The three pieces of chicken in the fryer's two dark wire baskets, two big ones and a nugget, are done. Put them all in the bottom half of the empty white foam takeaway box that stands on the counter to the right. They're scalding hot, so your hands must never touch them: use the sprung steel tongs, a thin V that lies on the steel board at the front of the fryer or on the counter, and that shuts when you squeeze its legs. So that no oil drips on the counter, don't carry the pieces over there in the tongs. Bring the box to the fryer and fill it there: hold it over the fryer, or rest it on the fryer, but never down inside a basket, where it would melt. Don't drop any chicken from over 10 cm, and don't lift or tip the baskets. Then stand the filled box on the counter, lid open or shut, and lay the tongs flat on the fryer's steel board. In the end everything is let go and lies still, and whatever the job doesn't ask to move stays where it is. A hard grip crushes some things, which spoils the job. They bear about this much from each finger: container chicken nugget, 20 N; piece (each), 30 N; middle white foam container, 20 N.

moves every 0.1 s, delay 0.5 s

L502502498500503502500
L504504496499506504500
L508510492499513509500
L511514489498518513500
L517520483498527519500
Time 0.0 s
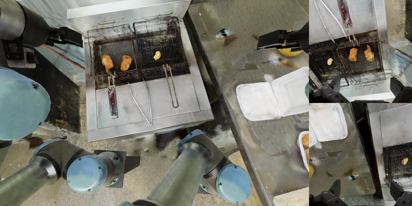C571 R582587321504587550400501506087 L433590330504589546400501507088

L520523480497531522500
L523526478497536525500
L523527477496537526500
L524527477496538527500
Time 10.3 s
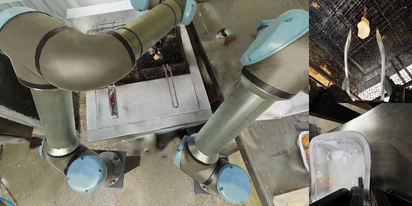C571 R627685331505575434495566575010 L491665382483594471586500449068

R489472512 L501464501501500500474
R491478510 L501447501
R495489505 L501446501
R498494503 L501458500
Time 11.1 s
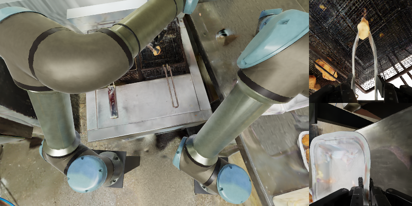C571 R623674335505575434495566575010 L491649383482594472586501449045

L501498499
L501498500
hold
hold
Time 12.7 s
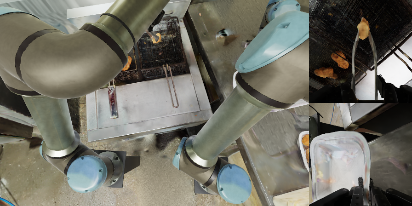C571 R610658338487579440518562577010 L487620383475594479565500424045

R463480503502534499500 L504459493500533500490
R460484501501532498500 L509469487500533500490
R457486499501531499500 L512478483500534500490
R451491495501527499500 L517488477500534500490
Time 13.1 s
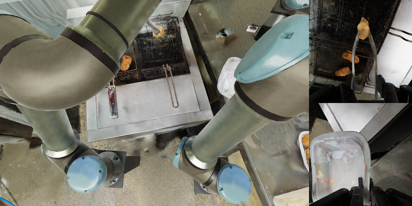C571 R597646340469581450545558568010 L486604381468594489533500405045

R447494494501525499500 L520492475500534500490
R443498492501520499500 L524495472500534500490
R442500491500518499500 L525495472500534500490
R449502491500514499500 L526500471500532500490
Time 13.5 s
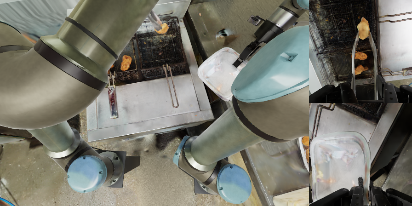C571 R582639341454583468570556545010 L489592376467594503490500400045

R457502492500512499500 L526504471500530500490
R471502495500508500500 L524517471500525500490
R479502496500505500500 L522525471500521500490
R491502499 L517534476500514500490
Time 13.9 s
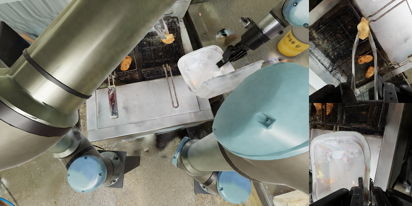C571 R562637338448584483580555524010 L497589367472594517449500414045

R496501499 L513534481500510500490
L507531490500505500490
L504525494500503500490
L501516498
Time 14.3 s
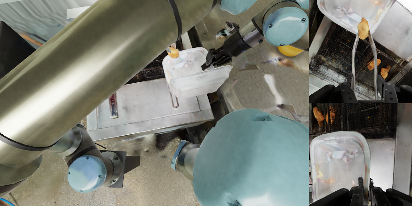C571 R550637336447584490583554514010 L506594356479594526423500436045

L501511499
L500504500500500500514
L500502500500500500509
L500501500500500500509
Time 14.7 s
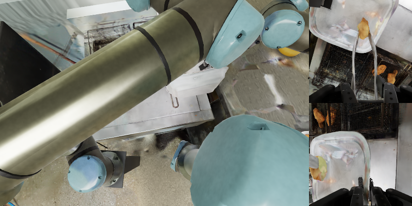C571 R548638336447584490583554514010 L509605351482594528418500443045

hold
hold
hold
hold
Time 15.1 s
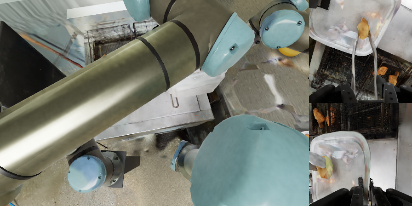C571 R548638336447584490583554514010 L509607351482594528417501444052

L499495500
L498489500
L487477503500493500500
L476468505500486500500
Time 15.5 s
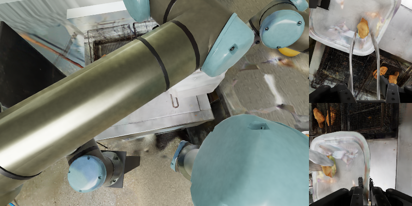C571 R548638336447584490583554514010 L509608351482594528417500444055

L459467507500475500514
L450472507500469500514
L444484507500463500513
L445492505501462500500
L448500503500461501500
L451502501500461501500
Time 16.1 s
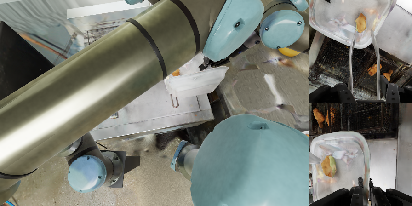C571 R548638336447584490583554514010 L499596352476594523431500428062

L455503501500461500500
L457503500500461500500
L462506500500461500500
L465510500500461501500
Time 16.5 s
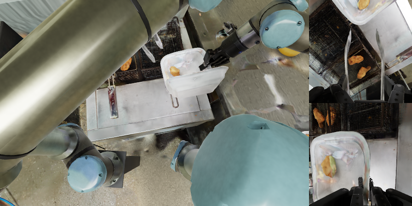C571 R548638336447584490583554514010 L481594354468594512467501406069

L471518500500461501500
L474523501500461500500
L479529502500461500500
L481532503499461500500
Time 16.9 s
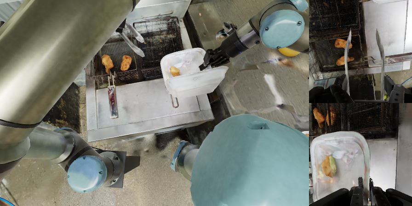C571 R548638336447584490583554514010 L465595354466594495516500401069

L484534506499461501500
L486534508499461500500
L488535512500461500500
L489535514500462500500
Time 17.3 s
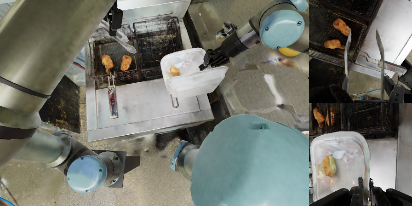C571 R548638336447584490583554514010 L455603354473594479562501421069

L491541515499466501500
L493546514499470500500
L497551510499477500500
L499552508500483500500
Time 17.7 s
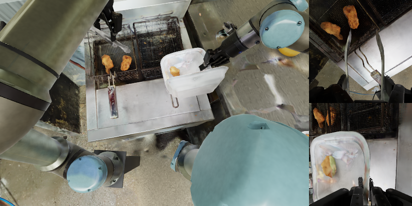C571 R548638336447584490583554514010 L450615357486594468592500461069

L500541504500490500500
L500529503500494500500
L500512501
L500506501
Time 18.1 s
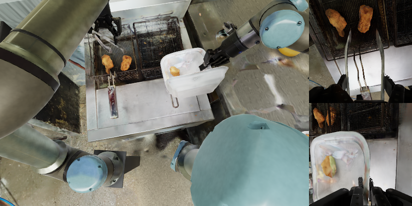C571 R548638336447584490583554514010 L448631362499593464600500499069

hold
hold
L500501498501506500500
L501501497503512500500
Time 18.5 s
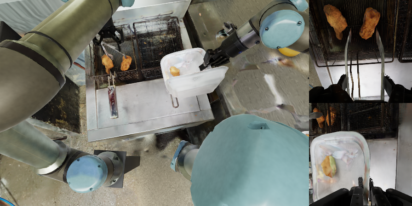C571 R548638336447584490583554514010 L448643363502593464600501509069

L501505496505520500500
L502509496507524499500
L502524499505518499500
L502535502503509500500
L501538505
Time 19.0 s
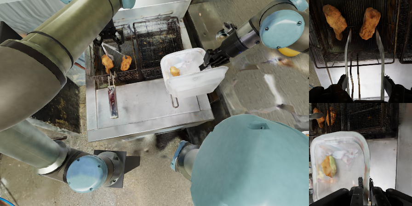C571 R548638336447584490583554514010 L448644362500594465600501502069

L501534505
L501523505
L501515505
L501505503499500500460
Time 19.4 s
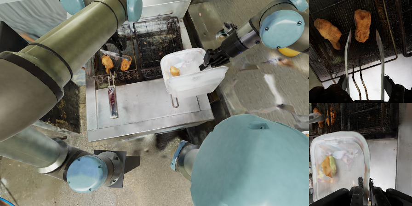C571 R548638336447584490583554514010 L449651362494596472598500481069

L500501501500500500460
L500498500500500500460
L500499500500500500463
L500492501500500500463
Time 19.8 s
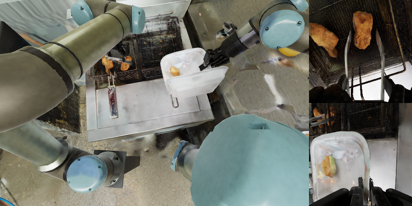C571 R548638336447584490583554514010 L449660364494596472598501480069

L500486501500500500463
L500465501
L500448501
L500447501
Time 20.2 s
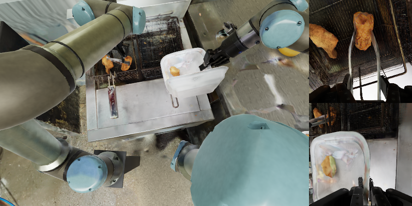C571 R548638336447584490583554514010 L449661364493596472598501480056

L500458500
L500478500
L500489501
hold
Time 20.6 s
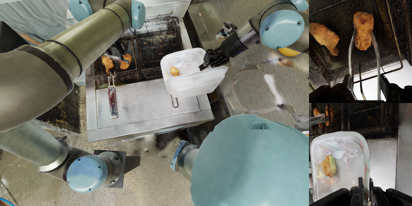C571 R548638336447584490583554514010 L449650364493596471598501480056

hold
hold
hold
L498491500500502499490
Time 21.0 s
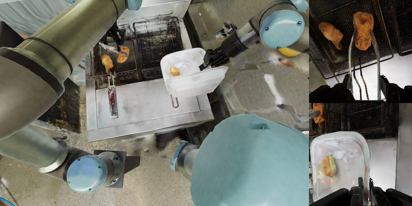C571 R548638336447584490583554514010 L449640364493596472598501480056

L497483501500504499490
L497465499500509499490
L499452498499513499490
L505440492499520499490
L512438489498523499490
L519438485498527499490
L522440486498527498490
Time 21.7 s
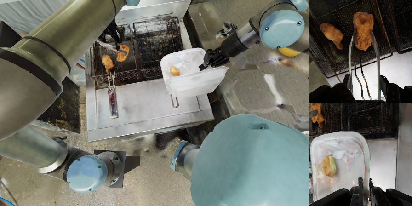C571 R548638336447584490583554514010 L448634364493596472597500476056

L527444484498528498490
L531448484498527499490
L539461481498526499490
L544472479498525499490
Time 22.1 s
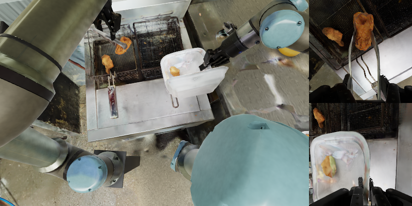C571 R548638336447584490583554514010 L451612361486595472587498450056

L551484475498524499490
L555489474498524500490
L559493473498524500490
L559495473498524500490
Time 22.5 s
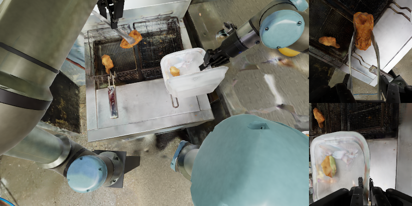C571 R548638336447584490583554514010 L463593355479595476564495423056

L558498474498522500490
L556503475498520500490
L551513478499516500490
L547522479499514500490
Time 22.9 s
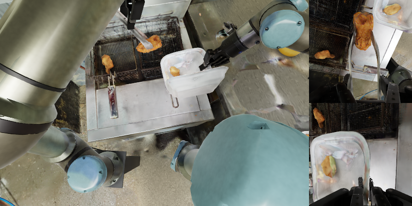C571 R548638336447584490583554514010 L482589345473594480538492408056

L535528483499509501490
L528529486499507501490
L516527492500503501490
L509523495
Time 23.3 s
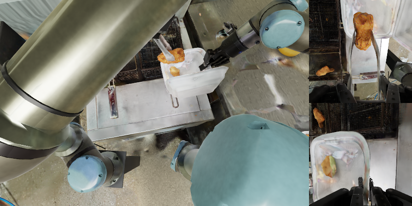C571 R548638336447584490583554514010 L503589336469594486513490401056

L502515498
L501510499
L500505499500500500514
L500502499499500500513
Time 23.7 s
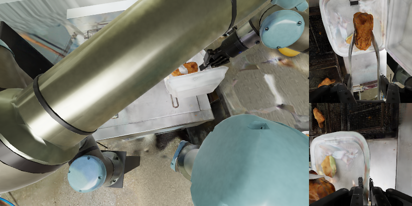C571 R548638336447584490583554514010 L514599331467594488503489401056

L500500499499500500513
L500500500500500500507
hold
hold
